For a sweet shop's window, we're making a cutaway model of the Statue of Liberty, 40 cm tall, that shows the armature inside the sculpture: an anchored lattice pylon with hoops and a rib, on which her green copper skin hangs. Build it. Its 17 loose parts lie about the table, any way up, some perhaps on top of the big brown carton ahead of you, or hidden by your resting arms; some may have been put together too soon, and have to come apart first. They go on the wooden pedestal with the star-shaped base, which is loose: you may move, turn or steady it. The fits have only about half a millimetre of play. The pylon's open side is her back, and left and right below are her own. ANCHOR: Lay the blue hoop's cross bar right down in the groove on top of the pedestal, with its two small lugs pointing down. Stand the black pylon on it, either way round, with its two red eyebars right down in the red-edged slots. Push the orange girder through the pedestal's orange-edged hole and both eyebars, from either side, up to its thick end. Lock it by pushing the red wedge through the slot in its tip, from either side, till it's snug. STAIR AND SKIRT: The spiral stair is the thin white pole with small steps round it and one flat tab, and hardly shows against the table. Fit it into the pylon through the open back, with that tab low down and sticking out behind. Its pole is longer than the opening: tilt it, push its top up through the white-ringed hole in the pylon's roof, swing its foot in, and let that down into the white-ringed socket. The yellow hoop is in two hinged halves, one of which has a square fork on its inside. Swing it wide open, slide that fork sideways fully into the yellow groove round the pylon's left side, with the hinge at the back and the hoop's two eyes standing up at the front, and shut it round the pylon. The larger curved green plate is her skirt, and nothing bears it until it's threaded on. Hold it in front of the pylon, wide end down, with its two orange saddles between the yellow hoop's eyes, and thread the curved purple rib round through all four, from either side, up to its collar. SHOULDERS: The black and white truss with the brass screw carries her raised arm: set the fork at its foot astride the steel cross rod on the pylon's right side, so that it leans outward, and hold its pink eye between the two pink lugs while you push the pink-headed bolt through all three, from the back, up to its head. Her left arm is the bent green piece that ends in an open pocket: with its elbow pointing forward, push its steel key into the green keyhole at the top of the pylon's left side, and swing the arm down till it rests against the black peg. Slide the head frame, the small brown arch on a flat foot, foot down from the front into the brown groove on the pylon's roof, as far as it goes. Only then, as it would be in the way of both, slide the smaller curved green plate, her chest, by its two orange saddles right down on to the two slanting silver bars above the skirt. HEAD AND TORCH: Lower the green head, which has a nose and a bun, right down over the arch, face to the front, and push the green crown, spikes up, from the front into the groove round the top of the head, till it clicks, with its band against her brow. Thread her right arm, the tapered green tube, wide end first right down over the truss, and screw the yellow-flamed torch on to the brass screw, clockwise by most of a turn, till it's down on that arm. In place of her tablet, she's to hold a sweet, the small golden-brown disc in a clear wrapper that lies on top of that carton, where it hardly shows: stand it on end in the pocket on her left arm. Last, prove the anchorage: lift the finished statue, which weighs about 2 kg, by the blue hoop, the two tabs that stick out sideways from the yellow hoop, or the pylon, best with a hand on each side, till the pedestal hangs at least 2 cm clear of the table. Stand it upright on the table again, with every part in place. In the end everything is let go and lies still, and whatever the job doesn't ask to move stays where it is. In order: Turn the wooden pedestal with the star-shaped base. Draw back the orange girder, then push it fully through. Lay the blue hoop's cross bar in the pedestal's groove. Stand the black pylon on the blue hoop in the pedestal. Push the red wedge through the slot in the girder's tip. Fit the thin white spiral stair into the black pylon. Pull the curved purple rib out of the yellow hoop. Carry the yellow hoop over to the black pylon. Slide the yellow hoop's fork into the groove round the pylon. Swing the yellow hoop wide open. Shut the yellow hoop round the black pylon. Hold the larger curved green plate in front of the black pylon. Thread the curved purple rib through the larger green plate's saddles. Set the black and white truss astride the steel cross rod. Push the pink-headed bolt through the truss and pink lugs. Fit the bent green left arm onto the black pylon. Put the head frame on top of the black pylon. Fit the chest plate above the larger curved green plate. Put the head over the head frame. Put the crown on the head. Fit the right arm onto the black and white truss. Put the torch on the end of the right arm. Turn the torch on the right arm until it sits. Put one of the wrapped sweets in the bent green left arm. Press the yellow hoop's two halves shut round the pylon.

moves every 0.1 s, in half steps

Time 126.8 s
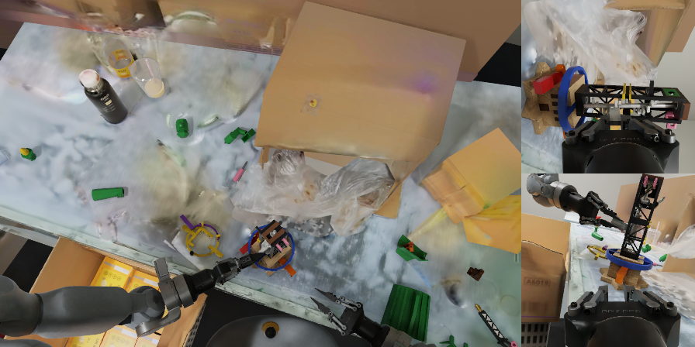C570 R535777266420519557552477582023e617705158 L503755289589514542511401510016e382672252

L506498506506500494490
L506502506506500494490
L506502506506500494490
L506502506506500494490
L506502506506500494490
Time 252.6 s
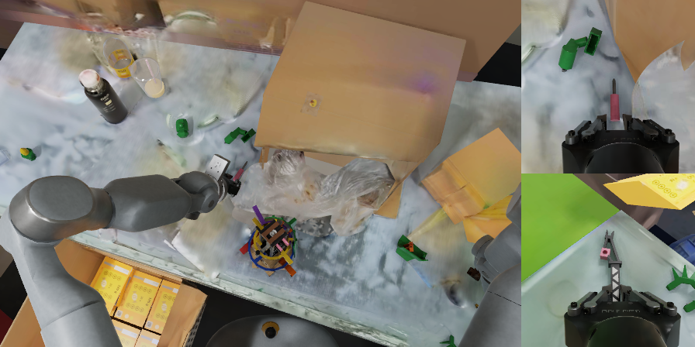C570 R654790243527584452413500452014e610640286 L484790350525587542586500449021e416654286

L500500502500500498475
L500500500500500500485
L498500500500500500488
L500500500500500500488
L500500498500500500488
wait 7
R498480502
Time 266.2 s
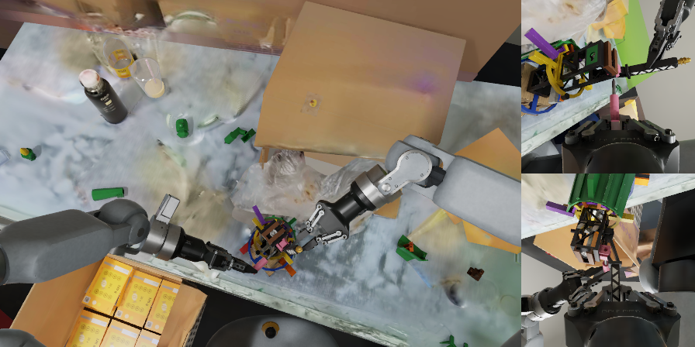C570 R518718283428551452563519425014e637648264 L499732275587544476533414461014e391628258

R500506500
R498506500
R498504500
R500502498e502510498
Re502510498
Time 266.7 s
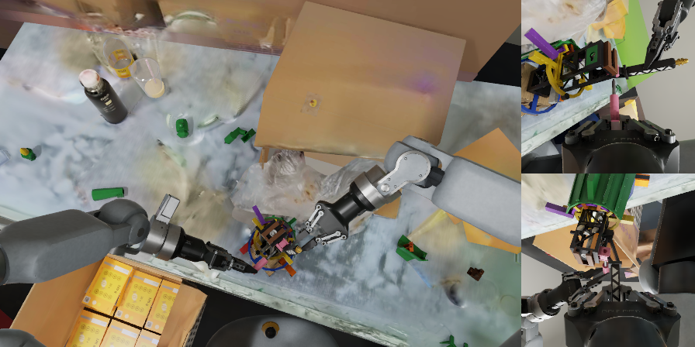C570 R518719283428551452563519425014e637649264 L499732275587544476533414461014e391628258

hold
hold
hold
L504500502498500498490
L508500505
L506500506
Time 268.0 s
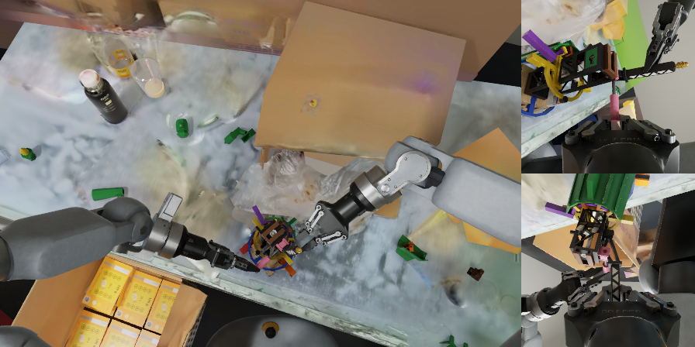C570 R518719283428551452563519425014e637650264 L501732276587543475532413462014e393628260

L504500504
L504502504
L502502506e511494511
L502502506e513492511
L502500504
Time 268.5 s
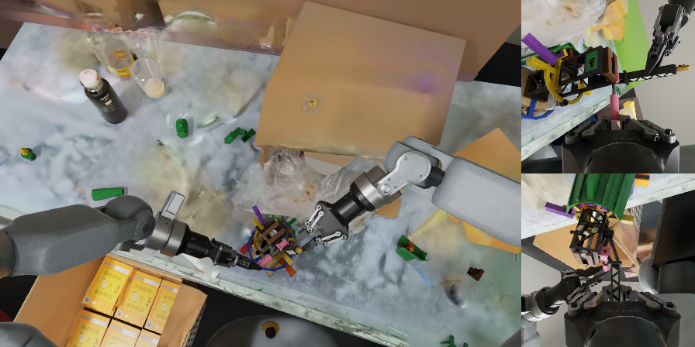C570 R518719283428551452563519425014e637650264 L502732277587543475532413462014e394627262

L502500504
L502500504
L504500504
L506500506
L507500508
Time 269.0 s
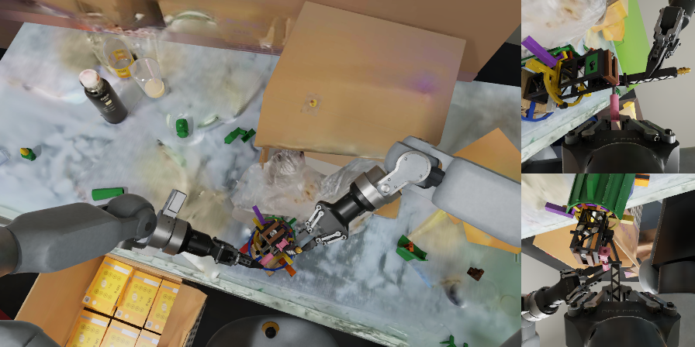C570 R518719283428551452563519425014e637650264 L503732278587543475532413462014e395627263

L509500507
L509500507
L506500506
L504500504
L504500504
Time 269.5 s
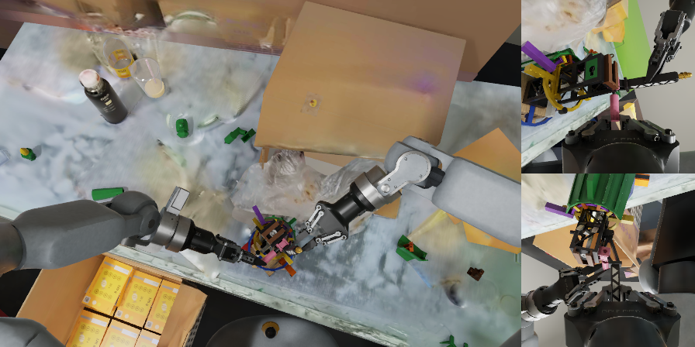C570 R518719283428551452563519425014e637650264 L504732280587543475532413462014e397627264

L504500504
L504500504
L504500504
L506500506e513496511
L509500507e515496513
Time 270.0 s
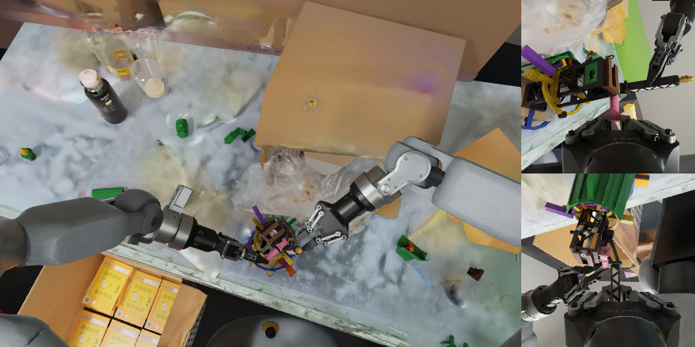C570 R518719283428551452563519425014e637650264 L506732281587543475532413462014e398627265

L506500506
L504500504
L504500504
L504500504
L502500504
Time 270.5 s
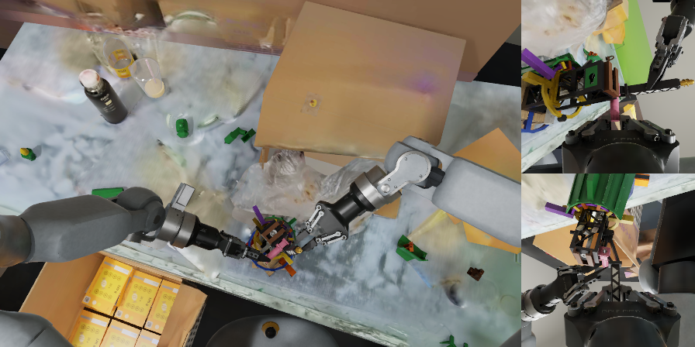C570 R518719283428551452563519425014e637650264 L507732282587543475532413462014e399627267

hold
L500500500
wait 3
R500500500500500500514
R500500500500500500508
R500500500500500500506
hold
hold
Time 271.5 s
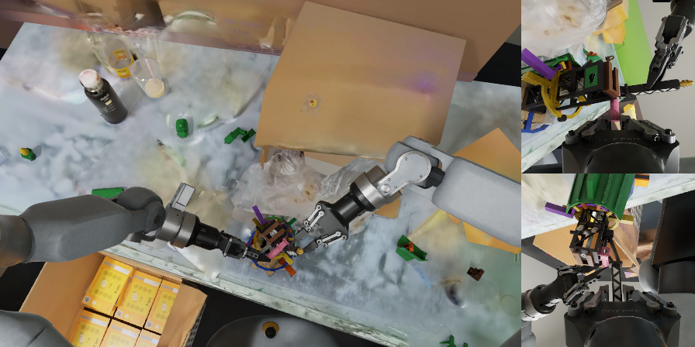C570 R518719283428551452563519425021e637650264 L507732282587543475532413462014e399627267

hold
hold
hold
hold
hold
L500500500500500500514
L500500500500500500510
L500500500500500500507
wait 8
R521486515
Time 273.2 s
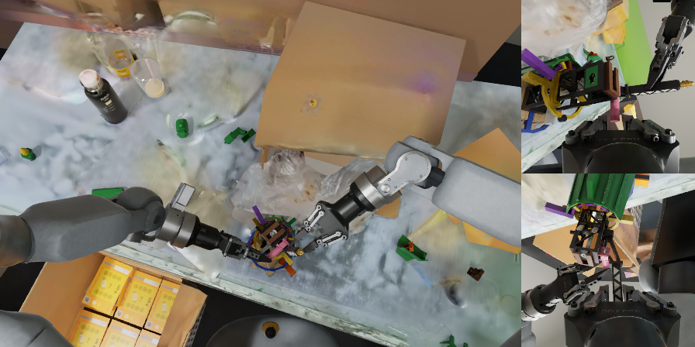C570 R519719283428551452564519425021e637650263 L507732282587543475532413462022e399627267

R542470531498502502500
R551460544498506504500
R533472538491514511500
R512480529483522517500
R503492518477526518500
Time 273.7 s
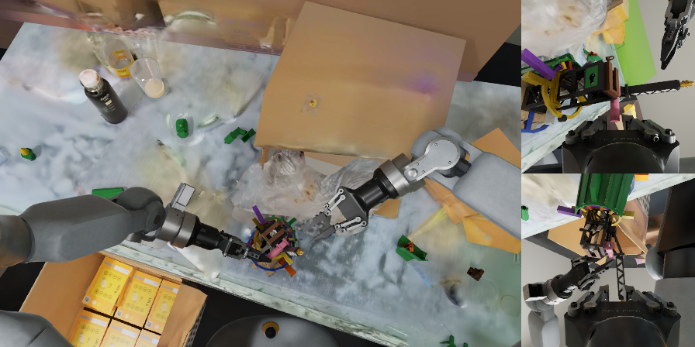C570 R526712290419539456553517417021e641652258 L507732282587543475532413462022e399627267

R501496516477526518500
R499496512477524518500
R499494512475524518500
R499494512475524518500
R499496510477524518500
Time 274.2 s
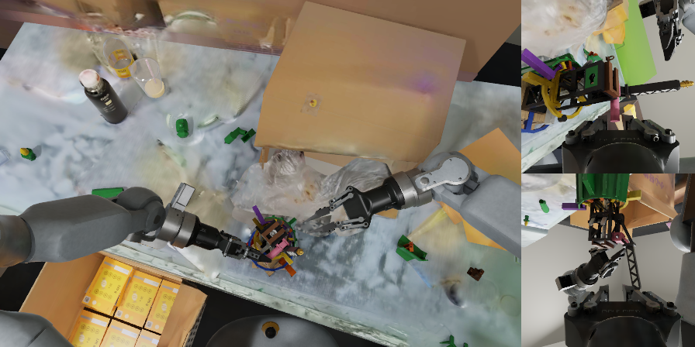C570 R525709294406516470531504405021e645657252 L507732282587543475532413462022e399627266

R499496510477524518500
R499496510475524518500
R499498508477522514500 L475490512498498500500
R498500504481518511500 L448480524496496498500
R498498504483516509500 L438482530498494500500
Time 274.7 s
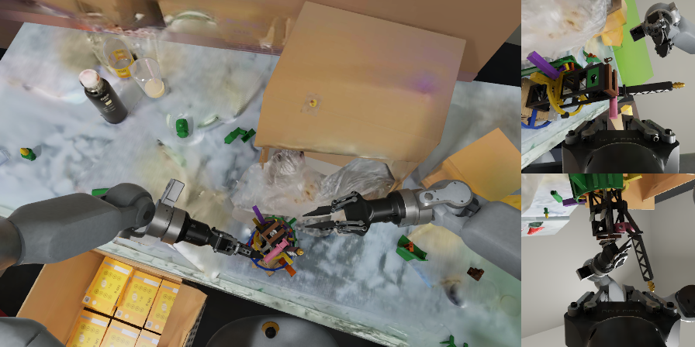C570 R524708297401500488512489401021e647661246 L501729284588541476532412464022e397627264

R498500506478518508500e505494488 L457500541490482501500
R497498510472522508500e507490485 L474514552482472497500e503508508
R497500508472522506500 L480528552478470498512e509514519
R497502508470522506500 L483532549478472500512
R497500508470522506500 L485532547478470498509
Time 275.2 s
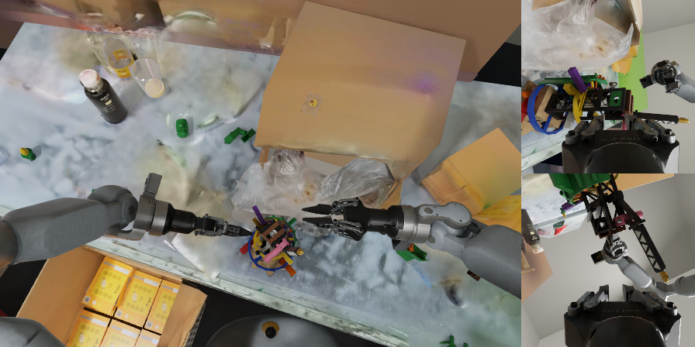C570 R523708301401493509494465407021e649660241 L496732297593535492534407488032e396629264

R496502506470522506500 L485532547480470497500
R496500506470524506500 L485532547478470498500e507518518
R496502506470522506500e507488479 L487530549478470498500e509516517
R496502506468522506500e505486484 L487532545478472498500
R497500508470522504500 L487532543478472498500
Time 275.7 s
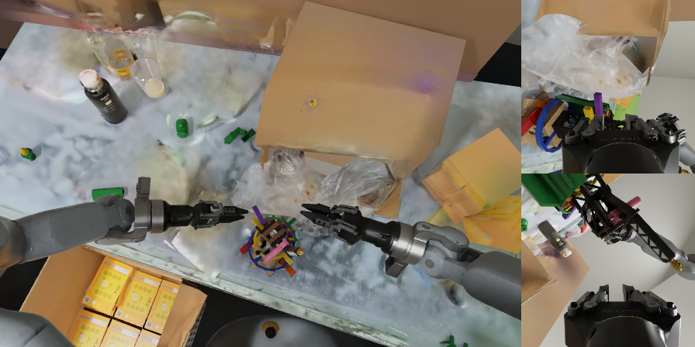C570 R523709304406494533477440423021e651659235 L493738311594532512530406516034e395636266

R496500504470520502500 L487530545478472498500
R494500506470520502500 L489528547480472495500
R495500508468520502500 L489528547480472495500e421584431
R494502506468518502500 L491528545478472498500e356688332
R494500506470516500500 L486514557479466493500
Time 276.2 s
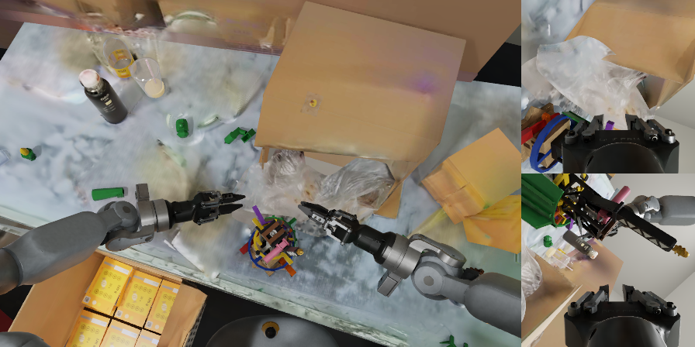C570 R522712307414507550465421450021e653659229 L493746321591532527521410539034e383655255

R495502508468516498500 L476518564483464493500e442758300
R496494504482510501500 L456514561482466499500e477764293
R494494502484508501500 L423526578474456504500e533812265
R499506510472514498500 L397536596468444504500e581826262
R494496504484508499500 L374538587470444506500e582780278
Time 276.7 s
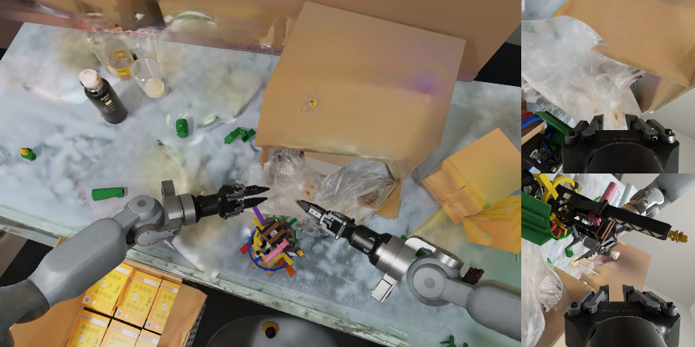C570 R522713309420520557460412473021e653658227 L508745325591529529514411544034e382689240

R494490500 L351540575470446506500e577732292
L330548564472450508500e567678313
L333550548477456510500e553626344
L364544528482466507500e540580387
R500502506486508499500 L420534532482470501500e534548441
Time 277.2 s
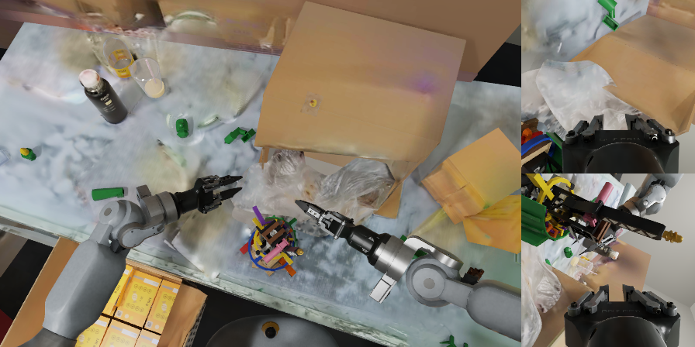C570 R522713310421522557459412477021e653658228 L488751334582537545504419558034e392717217

R501506512472516498500 L477524544482470495500
R493500509470516498500 L495522548480470495500
R491500509470514498500 L493526545480472495500
R491502509468514498500 L493520547479472493500e558552502
R493504511468514498500 L491522549480470495500e567554505
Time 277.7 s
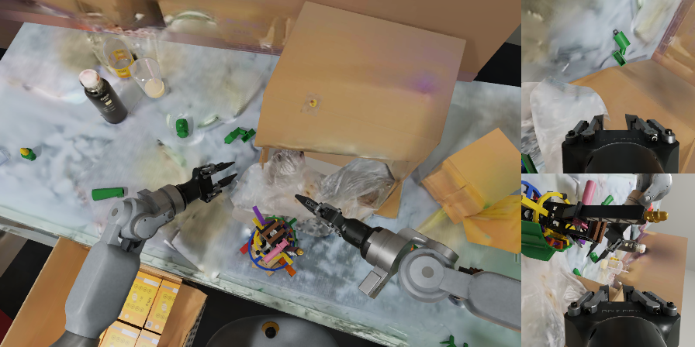C570 R522716313431542559456411512021e651655233 L485757347569544558483431571034e403727216

R493504509470512498500 L491524549480470495500
R495506512470512498500 L491524547480470495500
R495510514468512498500e483470547 L492522551480470495500e568540521
R497512516468512498500e481470547 L495524548479472493500e582544524
R499512518468512498500 L493522549479470493500
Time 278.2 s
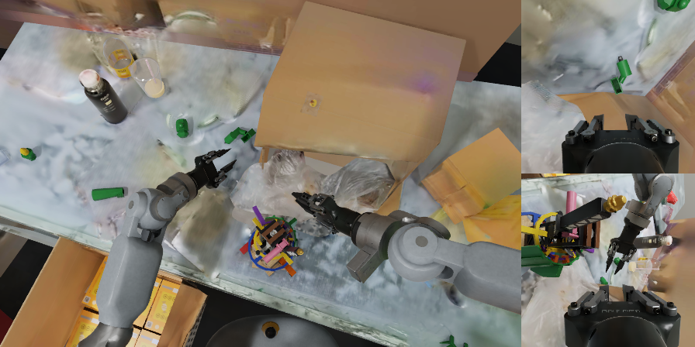C570 R520721314438560550459420544021e647650244 L482764359553553566460447575034e419736221

R497512520468512498500 L488524551478470496500
R497512520468512498500 L495522548480472495500e575522541
R499510518472510500500 L497524542482474495500e579522536
R501506516482506499500 L502516526488482495500
R499506512484506499500 L494512525490486497500
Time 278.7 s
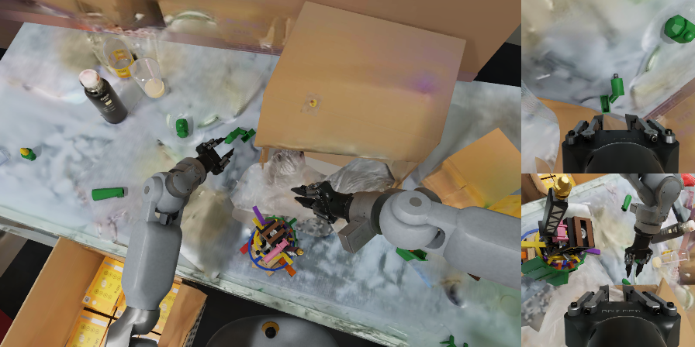C570 R520724317442572538463435566021e643646253 L480769369540562567442460571034e433740230

R499506508484506499500 L496512524490486497500
R501504510486506499500 L498510522492488499500e538504523
R501506508488504501500 L497510518492490499500e535504520
R498504506492504501500 L501508514494492496500
R500504504494502500500 L499504510496494500500
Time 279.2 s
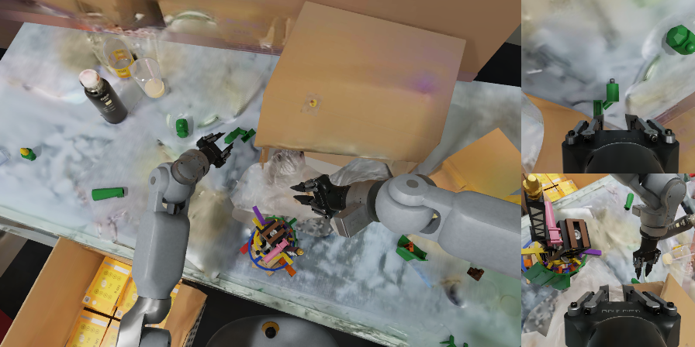C570 R520725319443576533466443574021e641645257 L479771374534566567434466567034e439741234

R500506504488504499500 L500504504
R500510506482506499500 L504500502
R499508510482506499500 L504500500
R499508510484506499500 L504500500
R498504506492504501500 L504500500
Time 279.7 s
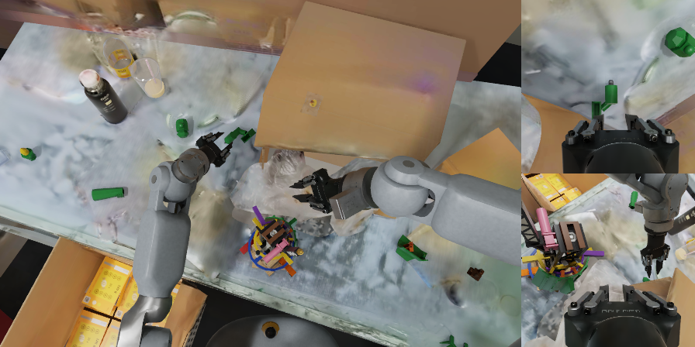C570 R519727320445580524469454583021e638644261 L478771374533567567434466567034e439740235

R500502504 L504500500
L504500500
L504502500
hold
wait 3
L503524512
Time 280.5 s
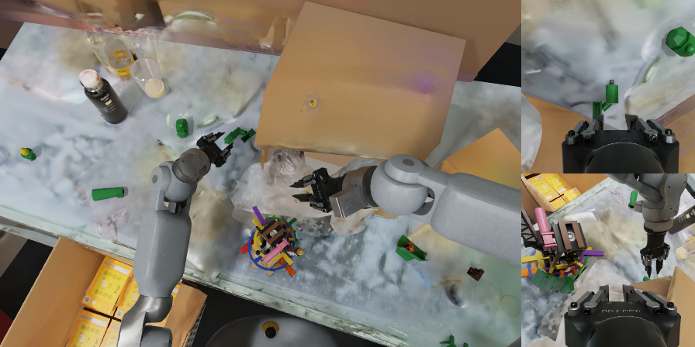C570 R520727320445580524469454583021e638644261 L479772375534566567434466567034e440740235

L503544520
L501548516
L501538516
L505528518498500498500
L507524516
